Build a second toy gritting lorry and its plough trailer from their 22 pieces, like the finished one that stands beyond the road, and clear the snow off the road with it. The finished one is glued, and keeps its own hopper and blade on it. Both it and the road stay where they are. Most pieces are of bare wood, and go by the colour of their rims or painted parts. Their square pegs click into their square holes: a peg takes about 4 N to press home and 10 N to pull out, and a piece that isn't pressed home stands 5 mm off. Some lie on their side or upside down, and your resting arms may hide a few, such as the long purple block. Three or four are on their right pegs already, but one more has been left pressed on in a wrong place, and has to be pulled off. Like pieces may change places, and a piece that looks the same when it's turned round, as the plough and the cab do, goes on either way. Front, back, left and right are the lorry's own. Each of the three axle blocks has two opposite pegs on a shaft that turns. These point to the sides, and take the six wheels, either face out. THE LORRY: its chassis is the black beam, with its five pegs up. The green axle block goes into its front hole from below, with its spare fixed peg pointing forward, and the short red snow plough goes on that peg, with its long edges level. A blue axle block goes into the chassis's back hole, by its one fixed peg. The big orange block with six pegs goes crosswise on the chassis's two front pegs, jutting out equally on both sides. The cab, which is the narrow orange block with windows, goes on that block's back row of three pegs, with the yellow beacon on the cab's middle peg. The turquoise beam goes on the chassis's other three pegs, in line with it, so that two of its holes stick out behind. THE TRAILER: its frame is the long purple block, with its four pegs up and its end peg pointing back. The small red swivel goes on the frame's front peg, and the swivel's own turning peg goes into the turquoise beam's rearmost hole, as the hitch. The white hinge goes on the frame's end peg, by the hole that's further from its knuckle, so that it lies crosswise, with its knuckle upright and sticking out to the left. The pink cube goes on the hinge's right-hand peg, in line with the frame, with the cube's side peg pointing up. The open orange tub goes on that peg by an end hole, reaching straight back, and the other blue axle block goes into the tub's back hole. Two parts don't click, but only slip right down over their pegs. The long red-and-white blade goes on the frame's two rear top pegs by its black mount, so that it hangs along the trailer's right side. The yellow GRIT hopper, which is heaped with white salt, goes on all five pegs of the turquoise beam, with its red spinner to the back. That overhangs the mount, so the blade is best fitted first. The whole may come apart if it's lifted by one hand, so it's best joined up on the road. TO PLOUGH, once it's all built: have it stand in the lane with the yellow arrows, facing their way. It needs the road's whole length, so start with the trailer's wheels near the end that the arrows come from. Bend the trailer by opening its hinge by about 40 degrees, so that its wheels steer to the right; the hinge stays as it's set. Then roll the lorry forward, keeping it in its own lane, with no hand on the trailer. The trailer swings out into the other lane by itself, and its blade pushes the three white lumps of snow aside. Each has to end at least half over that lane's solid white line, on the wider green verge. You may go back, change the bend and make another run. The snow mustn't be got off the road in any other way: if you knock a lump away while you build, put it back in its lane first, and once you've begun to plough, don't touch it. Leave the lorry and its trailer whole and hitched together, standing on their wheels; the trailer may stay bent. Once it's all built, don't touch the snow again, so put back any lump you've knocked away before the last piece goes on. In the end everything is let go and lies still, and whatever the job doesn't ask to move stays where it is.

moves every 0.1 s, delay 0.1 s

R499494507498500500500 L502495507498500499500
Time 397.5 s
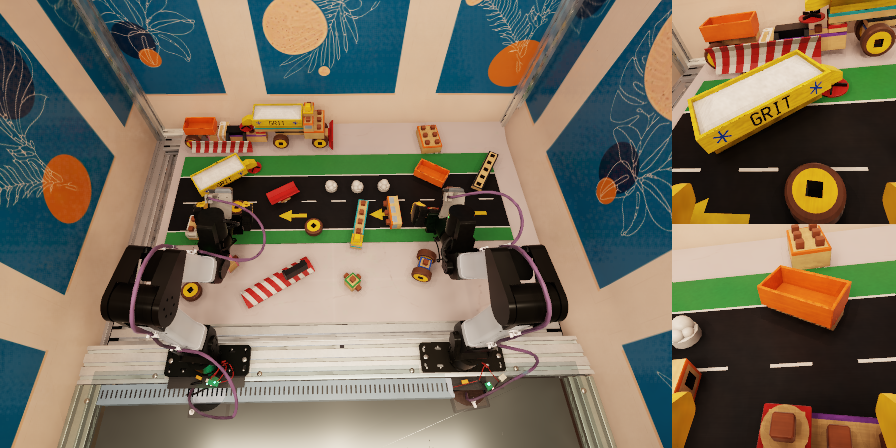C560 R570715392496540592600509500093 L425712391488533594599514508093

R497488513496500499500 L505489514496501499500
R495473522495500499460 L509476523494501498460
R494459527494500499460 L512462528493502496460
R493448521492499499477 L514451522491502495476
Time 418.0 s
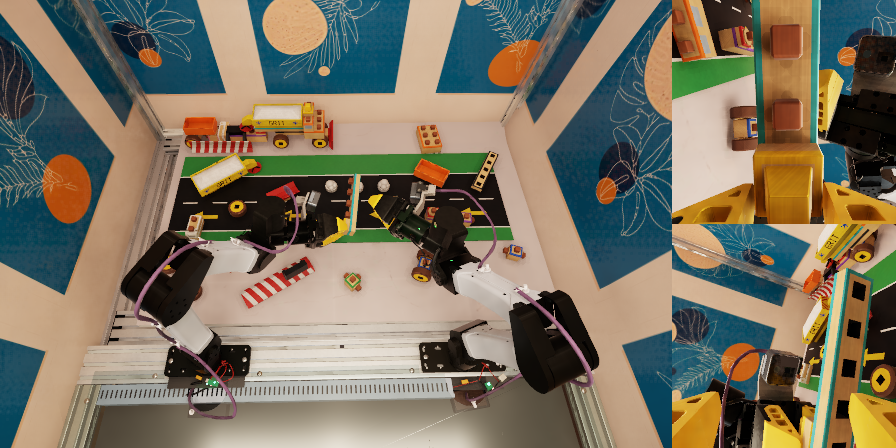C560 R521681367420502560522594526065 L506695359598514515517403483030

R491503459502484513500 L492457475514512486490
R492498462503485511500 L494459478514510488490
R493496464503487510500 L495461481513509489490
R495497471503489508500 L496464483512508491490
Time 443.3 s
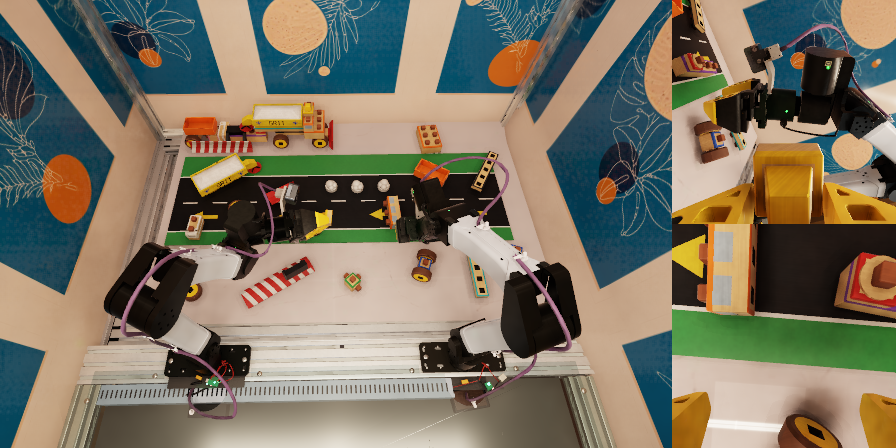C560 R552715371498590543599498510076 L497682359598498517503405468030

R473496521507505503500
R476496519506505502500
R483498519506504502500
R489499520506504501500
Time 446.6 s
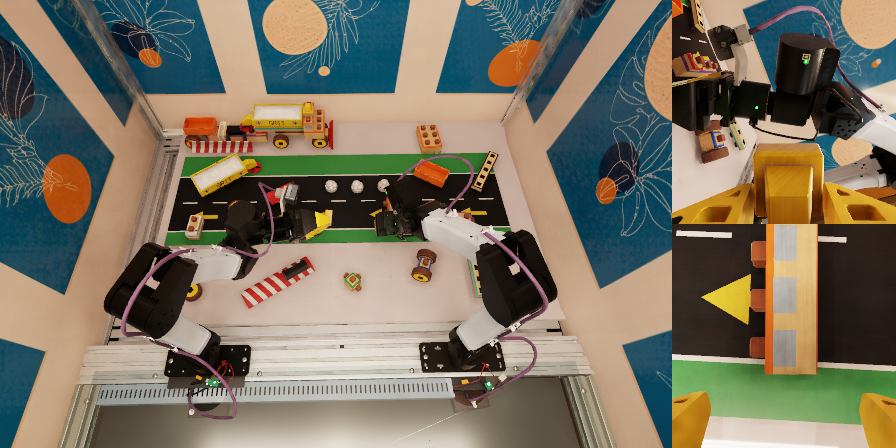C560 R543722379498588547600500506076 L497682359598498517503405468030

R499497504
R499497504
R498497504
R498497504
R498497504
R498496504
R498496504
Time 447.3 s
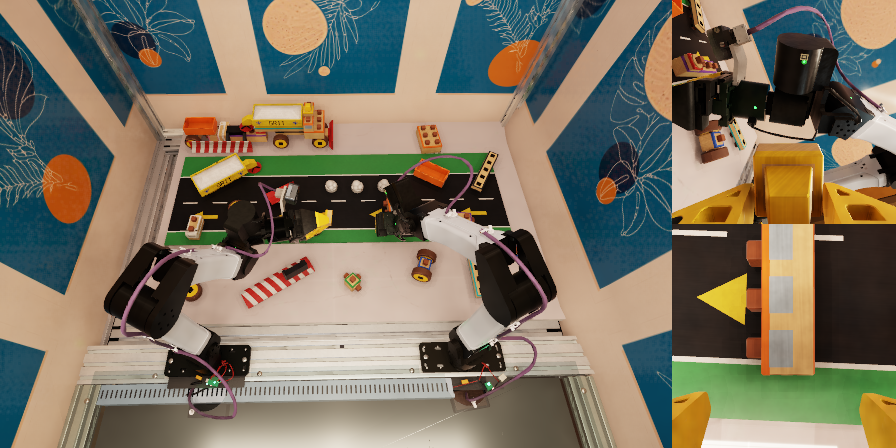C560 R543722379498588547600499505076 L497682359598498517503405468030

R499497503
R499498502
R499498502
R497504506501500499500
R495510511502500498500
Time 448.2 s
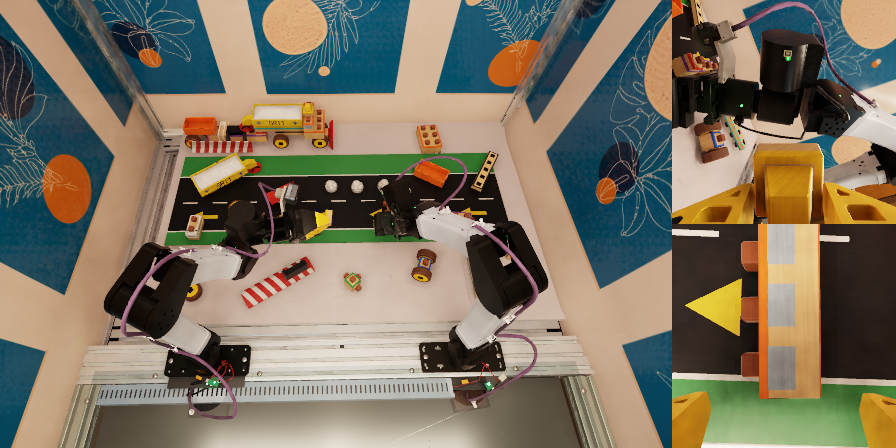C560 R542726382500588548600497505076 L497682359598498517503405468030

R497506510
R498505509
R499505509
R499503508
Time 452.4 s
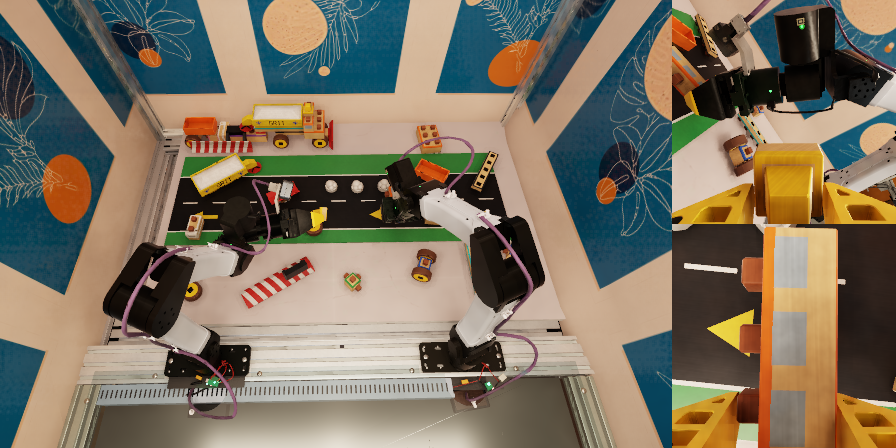C560 R543716385493592538599501515043 L495683361598500519511419443031

R497459450479481512490 L515495502528501509490
R495468456484485510490 L511495503521500507490
R494467454485486512490 L510496504521499507490
R495464451484486513490 L511496504521499507490
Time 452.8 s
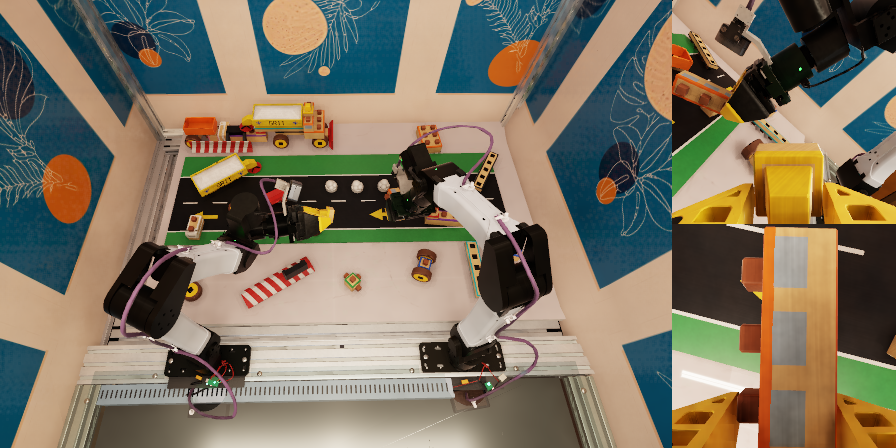C560 R543708377482596523596511527043 L498683361598503517515434426031

R496465457487488512490 L510495503519499506490
R495460457489489513490 L511494503521499506490
R493459454488489515490 L512495504523500507490
R492461455488490514490 L514494504526500508490
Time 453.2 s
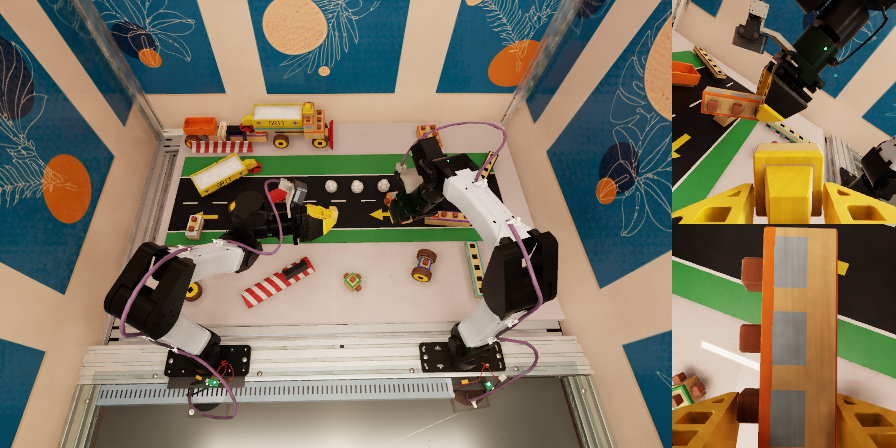C560 R543699371472595513591522534043 L500683361598505517517451415031

R491463457489491514490 L514494503528500509490
R487471461492493511490 L514497503528500510490
R485476465493495509490 L513498502528501510490
R486480471495497507490 L513496502528501510490
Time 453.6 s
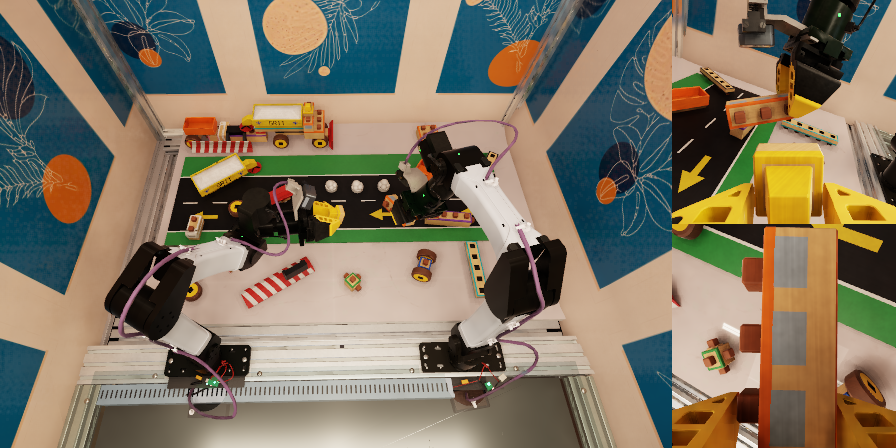C560 R542693365465594506588530537043 L503683362598508517519476405031

R488482476496498506490 L513497502528501510490
R489483478497499506490 L514497501528502510490
R491484479497499506490 L513497501528502510490
R492484480497499506490 L513497501528502510490
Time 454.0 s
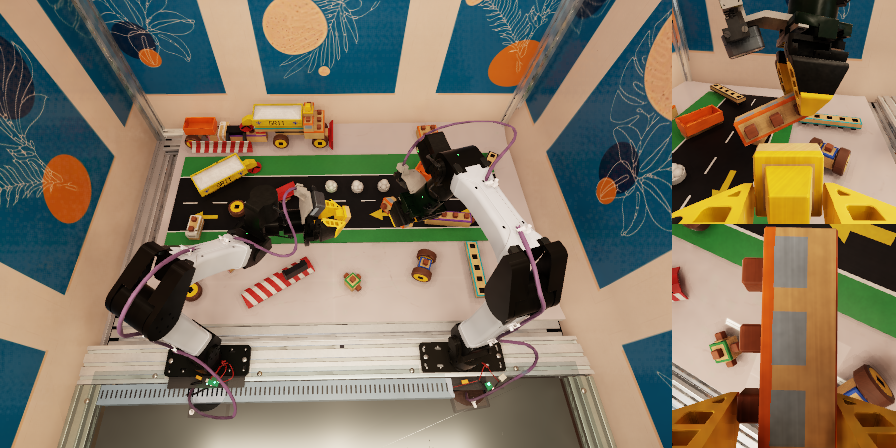C560 R541692364465594505587531538043 L507683362598511517517504402031

R492485480497499506490 L513498500527503511490
R492485481496500506490 L513498500527503511490
R492485481497500506490 L513498499527503511490
R492485481497499506490 L512499498527504511490
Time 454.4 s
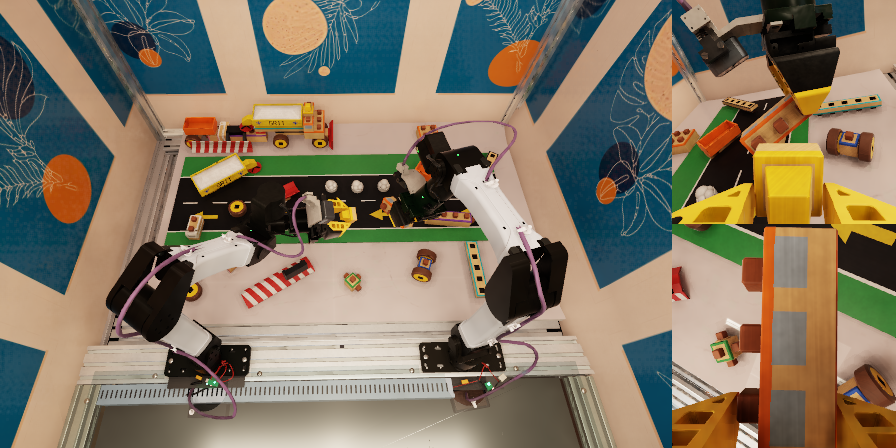C560 R540692364465593505587531538043 L510683362597515517512531406031

R492486481497499506490 L512499498527504511490
R492486481497499506490 L512498498527504511490
R493486481497499506490 L512498497527505511490
R493486481497500506490 L511498497527505511490
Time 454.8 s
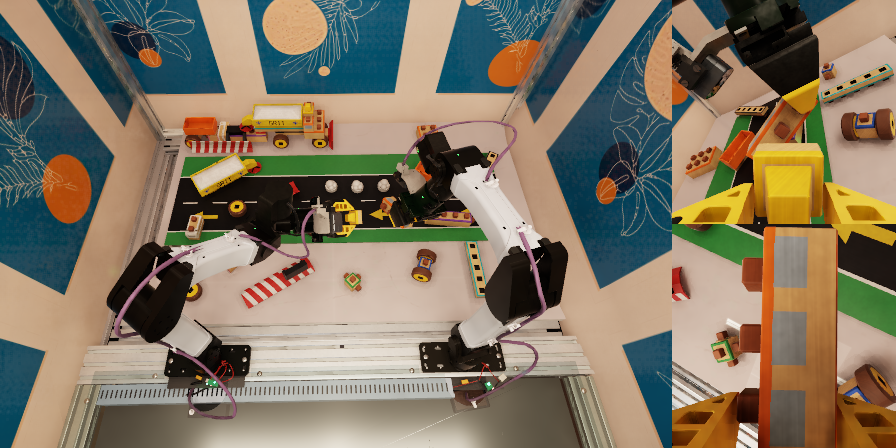C560 R540692364465593505587531538043 L513683361597519517504556417031

R492486481497500506490 L511498497526506511490
R493486481497499506490 L511498496526506511490
R493486481497499505490 L511498495526506511490
R493486481497499505490 L511500495525507511490
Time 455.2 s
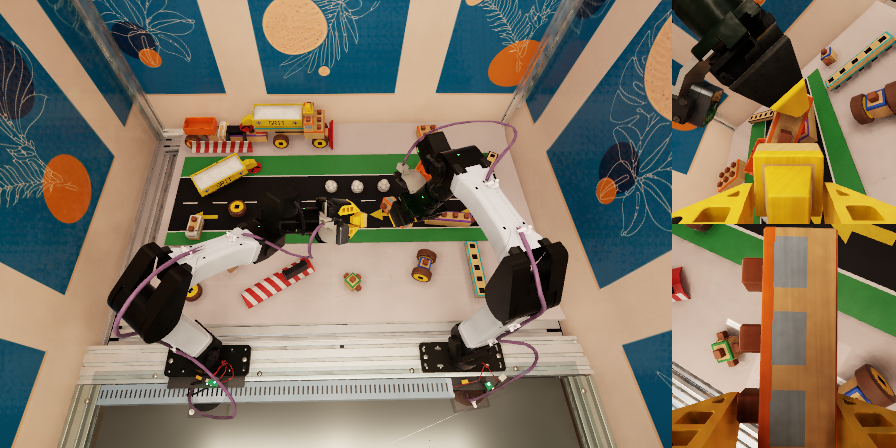C560 R540692364465593505587531538043 L515683360596523517493575435031

R493486481497500505490 L511500496524507511490
R493486481497500505490 L514501499519505508490
R493486481497499505490 L516504501513503506490
R493486481497499505490 L516507503507502505490
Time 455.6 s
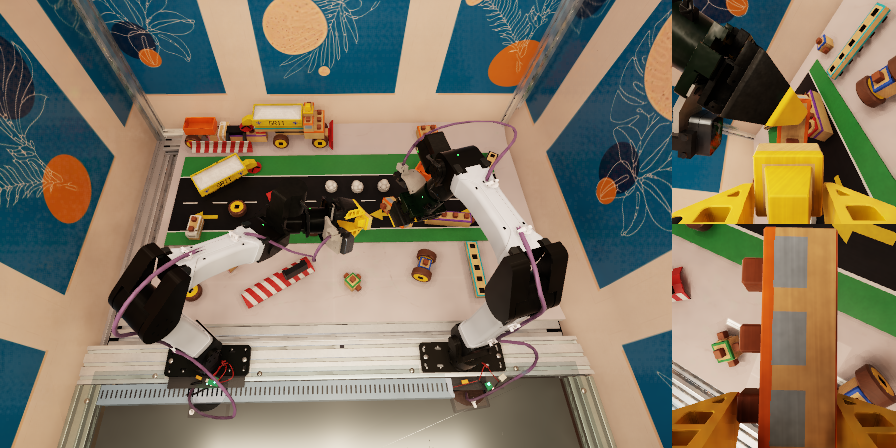C560 R540692364465593505587531538043 L518681359595525517485587453031

R493486481497499505490 L514510504503501505490
R493486481497500505490 L512510505501501504490
R493486481497500506490 L512510504500500503490
R494487484497500505490 L513510504499500503490
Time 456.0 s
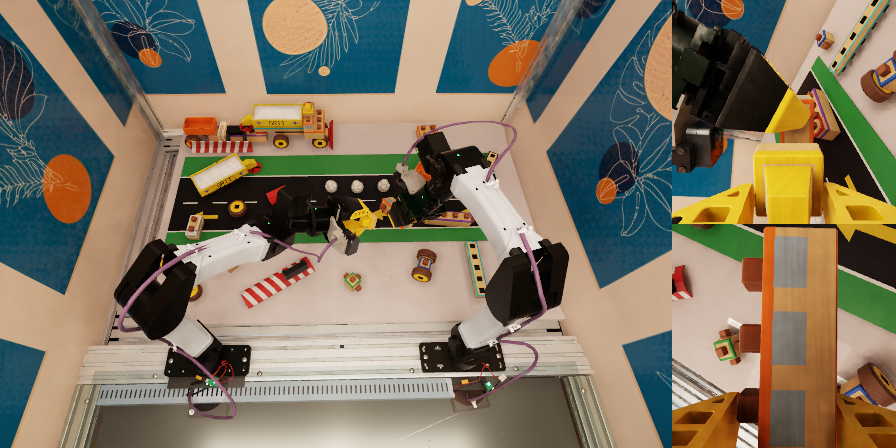C560 R540691363464593504587532538043 L520683360595526517483589457031

R495491486497500504490 L513509503
R496493488497500504490 L512505503
R496492488497500504490 L511504502
R495492488497500504490 L510504502
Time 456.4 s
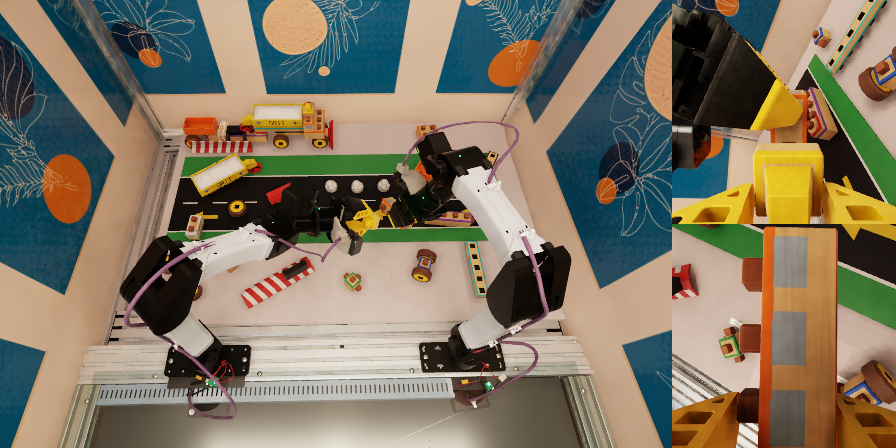C560 R540690362463593504586533538043 L522684361595527518482588457031

R496493488497500504490 L510505502
R496493489497500504490 L509504502
R496493489497500503490 L508504501
R496493489497500503490 L508503501
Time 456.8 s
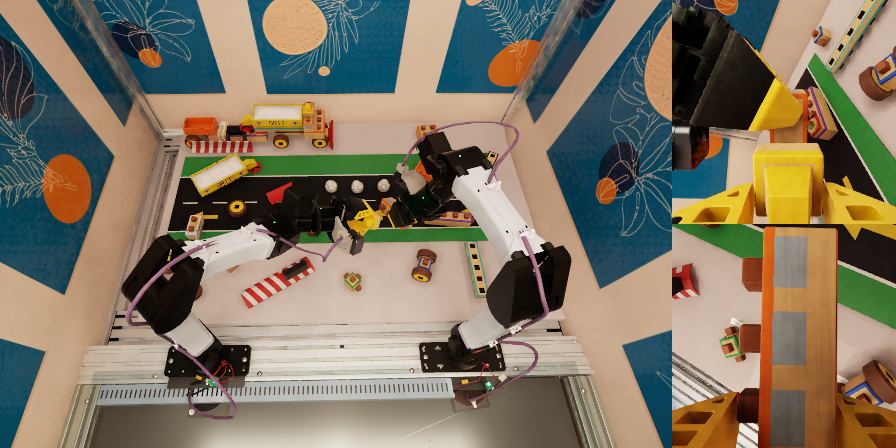C560 R540690362463593504586533538043 L522685361594528518482588457031

R496493489497500503490 L508503500
R496493489497500503490 L508503500
R496493489497500503490 L508503501
R496493490498500503490 L508503501
R497494492 L508503501
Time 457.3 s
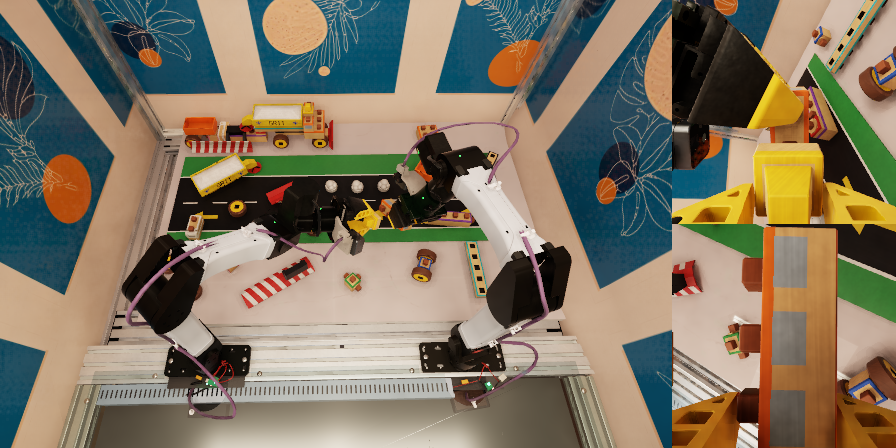C560 R539690360462592502586535538043 L522685361594528518482588457031

R498496496 L508503501
R499498498 L508503501
L506503500
L503503500
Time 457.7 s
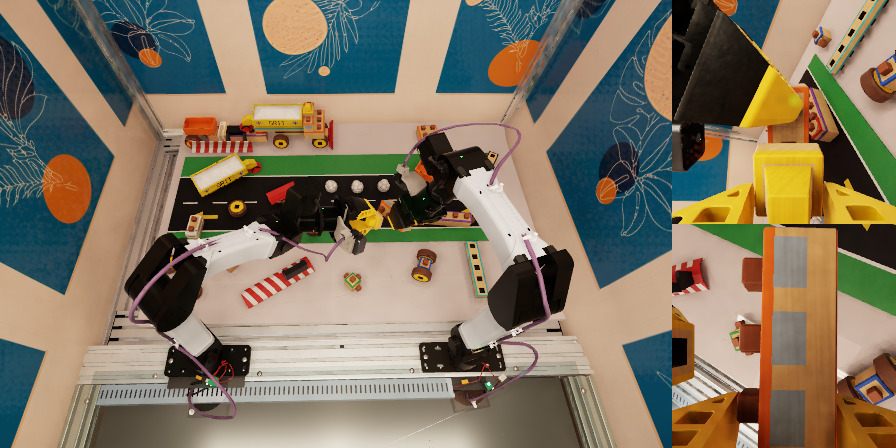C560 R539689359461592502586536538043 L524685361594528517482588457031

L501502500
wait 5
L500502499
L500502499
L499502499
hold
L499502500
hold
hold
hold
hold
L500503502499501499490
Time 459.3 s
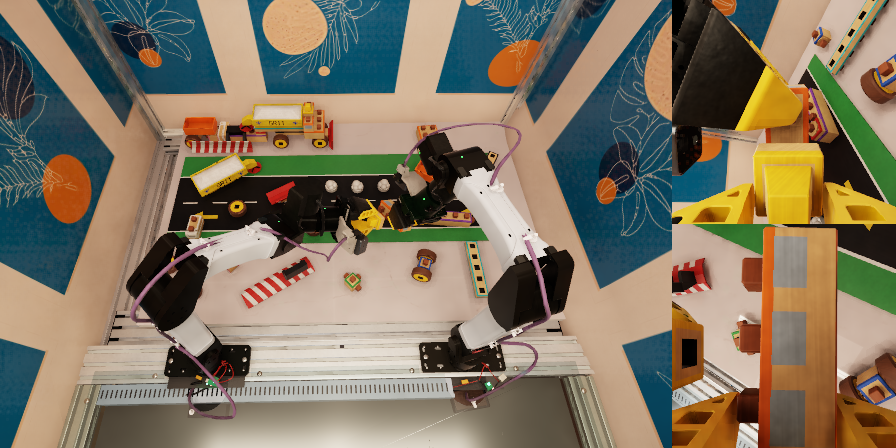C560 R538688359460592502585536538042 L524685361594528517481588457030

L500503505499502497490
L501503507499502495490
L502497505500503494490
L503492505501503493490
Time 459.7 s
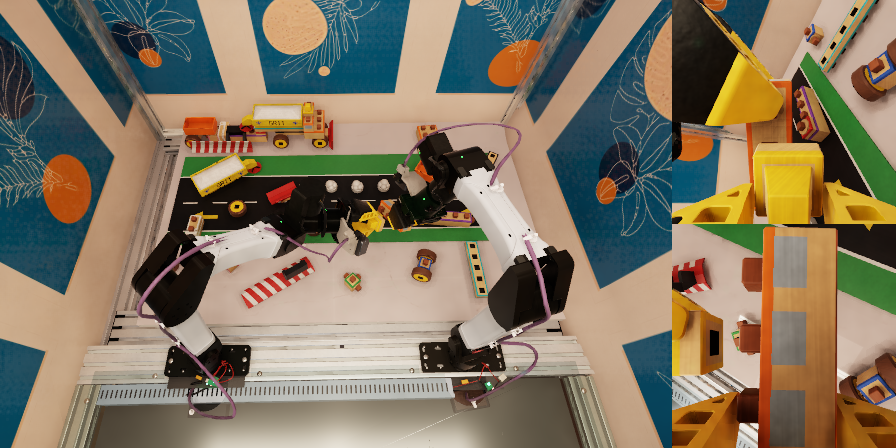C560 R538688359460592502585536538042 L525689362594530516480587455031

L504490504501502493490
L504489503501502494490
L502488502501502495490
L501487501501502495490
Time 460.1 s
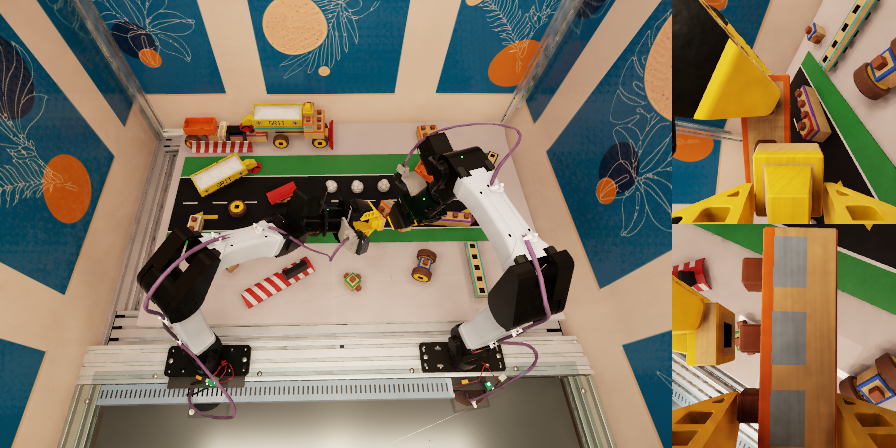C560 R538688359460592502585536538042 L526690363594529516481587455031

L501488500500502495490
L500490500500502495490
L500490499500502495490
L500490500500502495490
L500490500500502495490
L500491499500502495490
L500491499500502495490
L500491499500502495490
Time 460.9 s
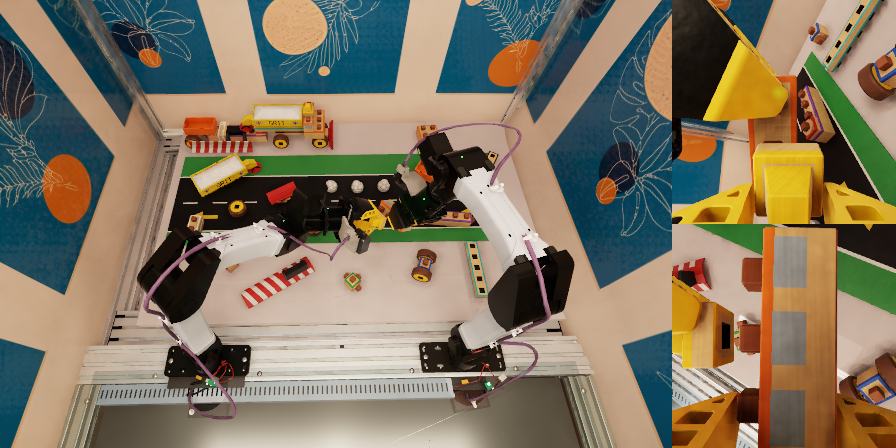C560 R538688359460592502585536538042 L526689364595528517482588456030

L500491499500502496490
L500492499500502496490
L499493499500502496490
L499493500500502497490
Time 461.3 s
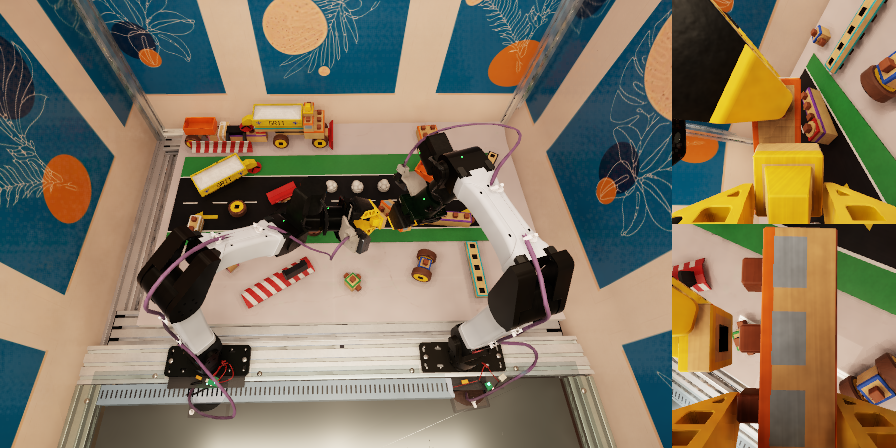C560 R538688359460592502585536538042 L526688363595527516482588456031

L499494500500502497490
L499495500499501497490
L499495500
L499495501
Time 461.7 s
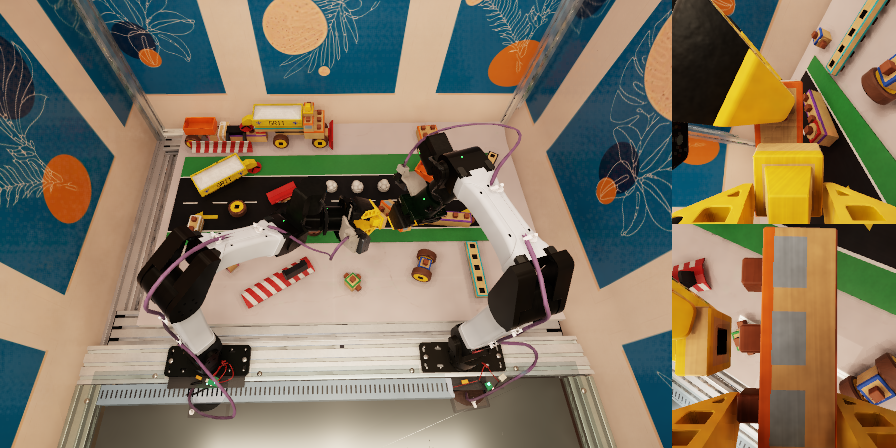C560 R538688359460592502585536538042 L526688363595527516483588456030

L499495501
L499496500
L499495500
L499495501
L498496501
L499496500
L501497502
L503498504500500497490
L504498505
L503496504
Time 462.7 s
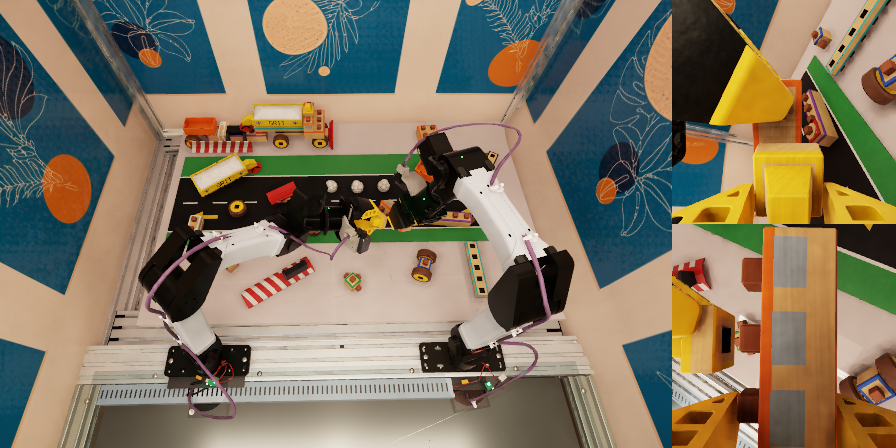C560 R538688359460592502585536538042 L527689364595527516483588455030

L502492503501500497490
L501491502501500497490
L501491502501500497490
L501492502
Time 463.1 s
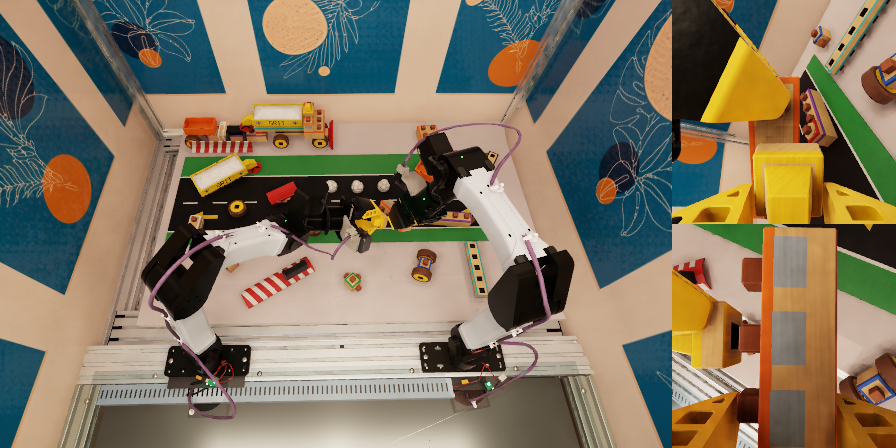C560 R538688359460592502585536538042 L527689364595526516483588455030

L501492502
L501492502
L501492502
L501493502
L500493501
L500495501
L500495501
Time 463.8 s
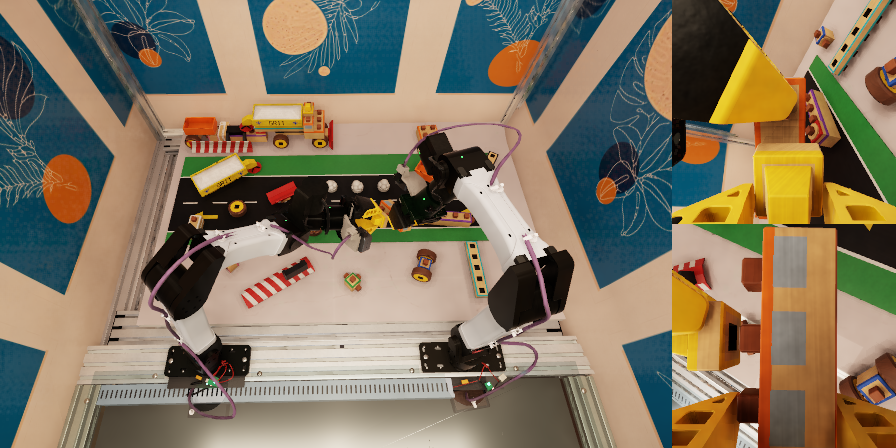C560 R538688359460592502585536538042 L527688364595525516484588456030

L500495501
L500496501
L500495501
L500496501
L500496501
L500496501
L500496501
L500496501
L500496501
L500497501
L500497501
L500497500
L500497500
L501497501
L502498501500499498490
L502498501
L501498501
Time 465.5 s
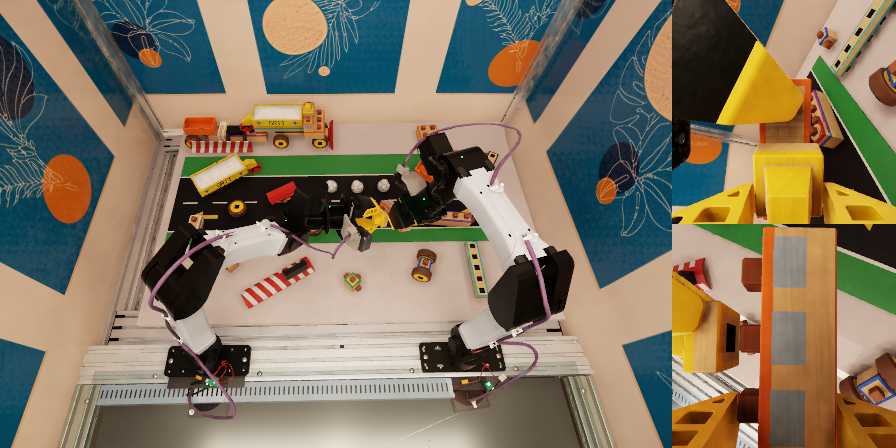C560 R538688359460592502585536538042 L528688365596524516485588456030

hold
hold
hold
L501501500
L501501500500500501490
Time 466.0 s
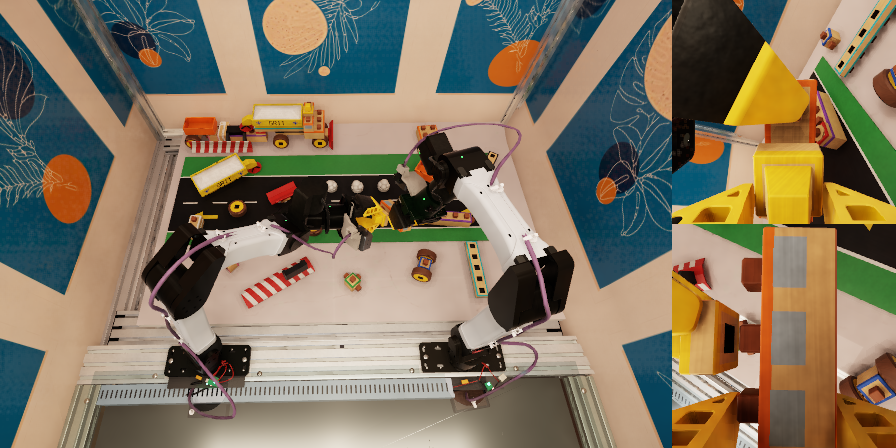C560 R538688359460592502585536538042 L528687365596523516486589456031

L501502501
L502503502
L503503502
L503504502
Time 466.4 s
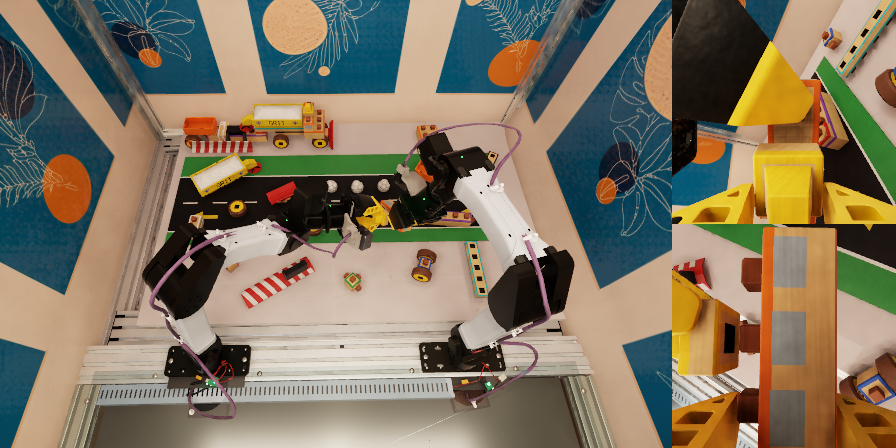C560 R538688359460592502585536538042 L528687365596523516486589456031

L503503502
L503503502
L504503502
L504504501
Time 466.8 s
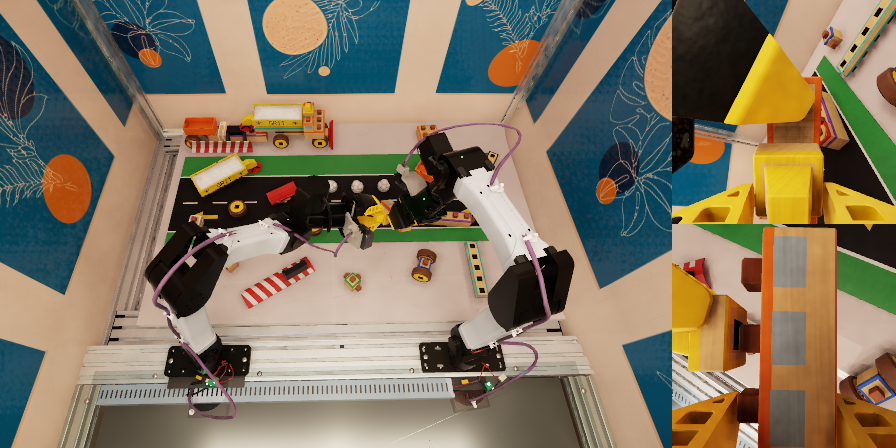C560 R538688359460592502585536537042 L529687366596523516486589456031

L503504501
L503503500
L502503500
L502503500
L502503500
L502503500
L502503500
L502503500
L502503500
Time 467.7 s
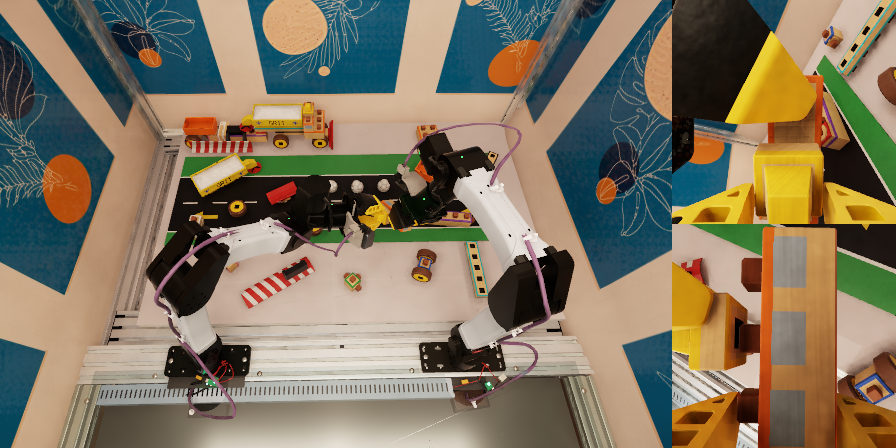C560 R539689359461592502586535537042 L529688366596523516486589456030

L502502499
R498499499 L501502499
R498499499 L501502499
R498499499 L501502499
R498499499 L501502499
R498499499 L501502499
R498499499 L501502499
R498499499 L501502499
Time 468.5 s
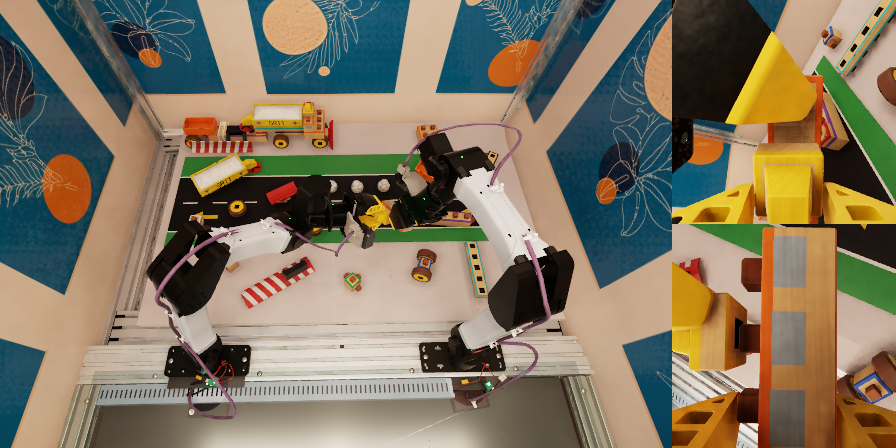C560 R539689359461592502586535537042 L530688366596524516486588455031

R498499499
R498499500 L502507494499501501490
R498499500 L503512489498502501490
R498498500 L503514489497502502490
R497498500 L501516489497502502490
R496498501 L502506491499501500490
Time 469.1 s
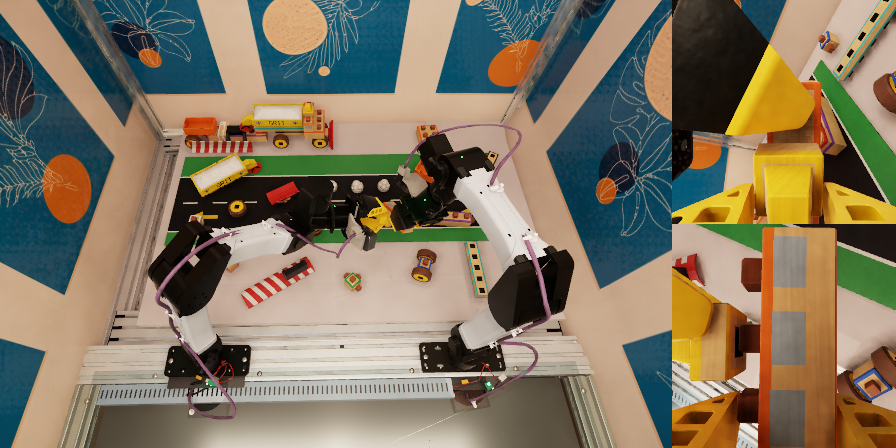C560 R540689358463593501587535536042 L531688364596524515485588455030

R496497501 L503497493500501498490
R496497502 L502492499502500498490
R495497502501499503490 L500486506503499497490
R495497502501499503490 L496489511503497497490
